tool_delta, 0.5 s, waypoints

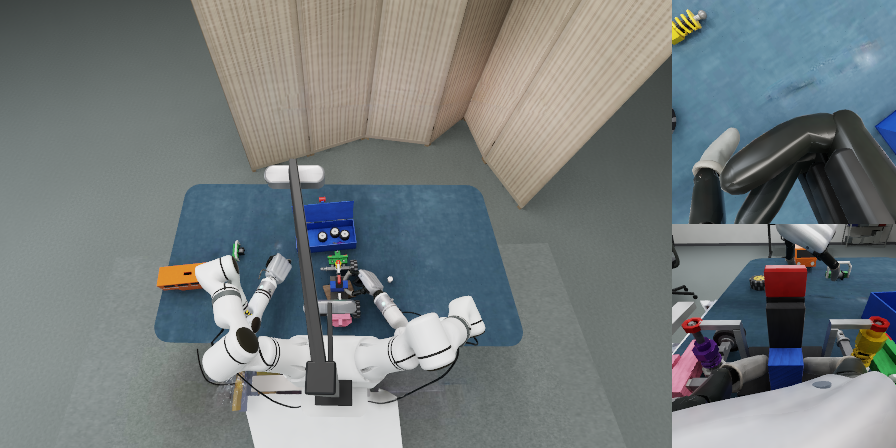R 24 1206 386, -93 35 -3, -3 1 100, 29, tips -1 94 125, -16 120 152, -14 79 81, -30 80 71, -46 83 61. L -253 1209 443, -23 96 18, 54 -3 84, 85, tips 4 70 141, 16 148 150, 18 80 81, 34 81 71, 54 79 71. Camera 1288, -1 88 48, 100 1 0

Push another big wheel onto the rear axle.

R497499501500500501471t500499501i500500500l500500500 L507331530506502492507t500500500i500500500r500500500l500500500
